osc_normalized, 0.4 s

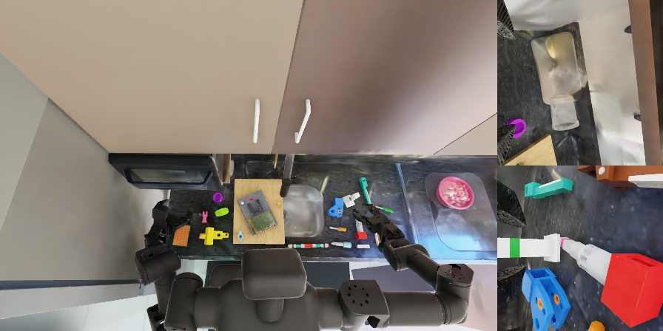R 397 -489 70, 71 26 -65, -34 94 0, 48. L 380 338 226, 80 -19 -56, -25 -97 -2, 95. Camera 77 58 1347, 39 -1 -92, 0 -100 1

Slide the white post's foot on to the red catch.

[0.168, 0.065, -0.133, 0.000, -0.006, 0.018, -0.01, 0.000, 0.000, 0.000, 0.000, 0.000, 0.000, -1.00]
